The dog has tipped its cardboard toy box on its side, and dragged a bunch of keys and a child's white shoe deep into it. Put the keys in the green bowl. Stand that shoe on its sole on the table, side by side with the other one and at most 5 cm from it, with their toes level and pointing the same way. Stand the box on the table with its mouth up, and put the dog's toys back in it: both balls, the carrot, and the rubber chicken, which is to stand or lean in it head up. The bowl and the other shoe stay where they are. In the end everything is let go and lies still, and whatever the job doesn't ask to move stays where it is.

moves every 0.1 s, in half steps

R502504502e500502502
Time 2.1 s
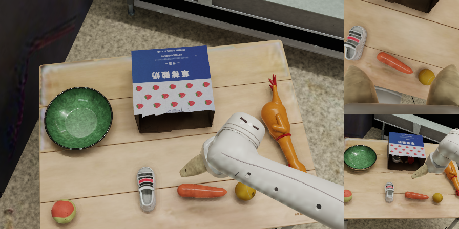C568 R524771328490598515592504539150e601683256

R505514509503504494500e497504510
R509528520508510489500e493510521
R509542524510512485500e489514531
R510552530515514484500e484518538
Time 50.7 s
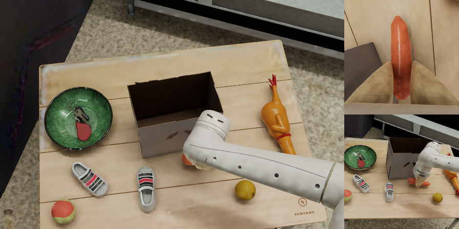C568 R521804340502599510492510401035e584687280

R527412494489502490490e485442479
R528372486484502487490e478420470
R524342473480500487490e473408462
R512326463479498491490e471404453
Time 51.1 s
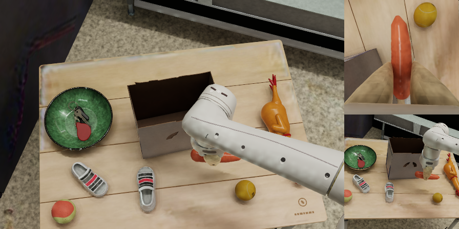C568 R526777334511599495491496400035e581673274

R503324454480494497490e474408447
R497338451482492499490e478422448
R496372457486494500490e482440457
R494420473492496501490e488464472
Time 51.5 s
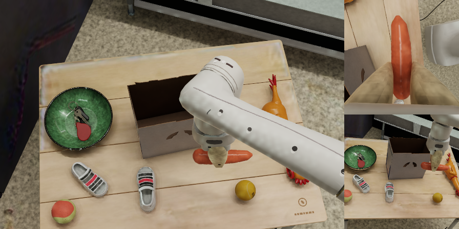C568 R526747324511598483496483401035e576659265

R499468492e496486487
R500496500
hold
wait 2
R493504521500498502490e492504515
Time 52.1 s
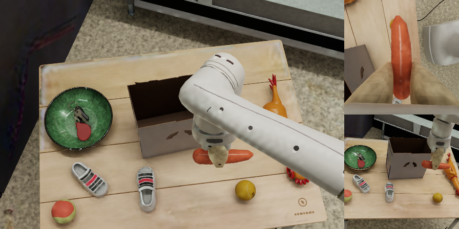C568 R526745324511598482497483402035e575658266

R475512573498492510490e469518554
R451522632500486516490e437536596
R431526672504482515490e403548619
R419522676508478511490e383550618
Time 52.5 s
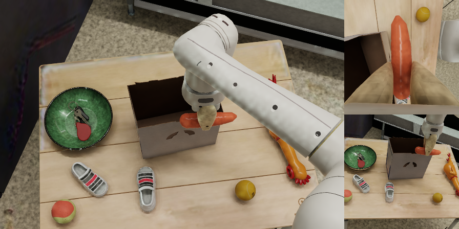C568 R516748352503599485510485402035e563664281

R419514649511480506490e385544594
R441506596508486501490e416528558
R472502540504494501490e460512524
R495502509
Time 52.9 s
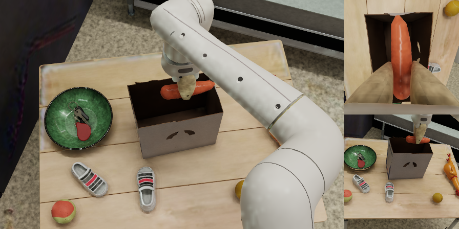C568 R506749369502599490518490402035e548669293

hold
hold
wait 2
R504536503e501512508
R507624505501502496490e509546524
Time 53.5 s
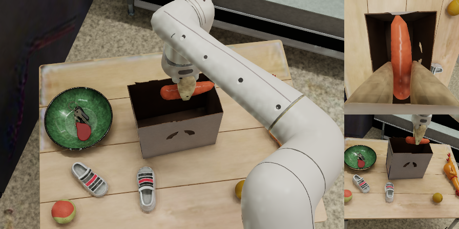C568 R507755370502600491518491402035e549671294

R511722494499502494490e518584541
R507772467e525608546
R506748448495498503490e529604537
R501664454495498503490e523572522
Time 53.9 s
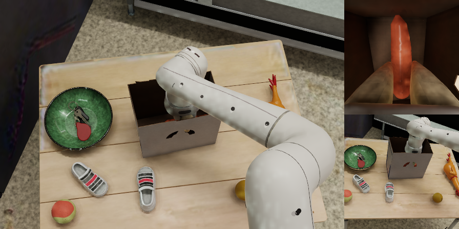C568 R508802364503600490518490402035e553688301

R502568476e511534510
R497512495
hold
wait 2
R498500500500500502518
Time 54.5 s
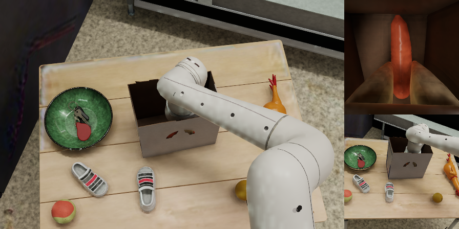C568 R508807363503599490518489402036e555692302

R498500500500500502518
R500500500500500500515
hold
hold
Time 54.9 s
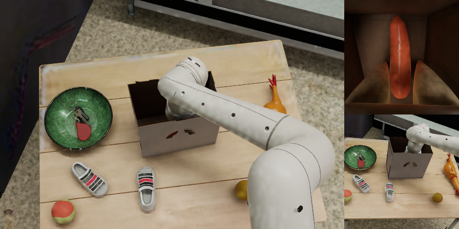C568 R508807363502599490518489402052e555692302

hold
hold
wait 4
R499470506e499486496
R497388520e497454481
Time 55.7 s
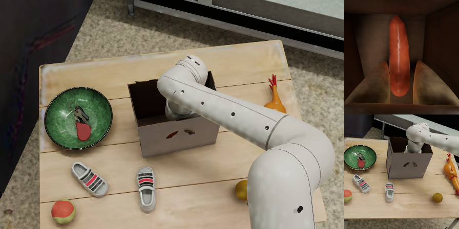C568 R508802363503599489518488402052e555689301

R496296528502502498500e495416465
R495246521e495398451
R491260503504498503500e496406449
R495336495e498436463
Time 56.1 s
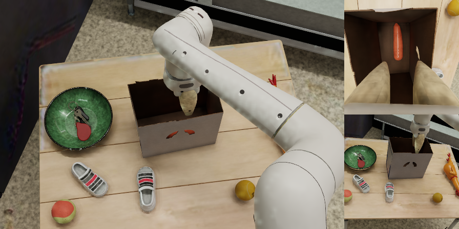C568 R508757365503599490518489402052e554673293

R497430495e500474484
R500486498
hold
hold
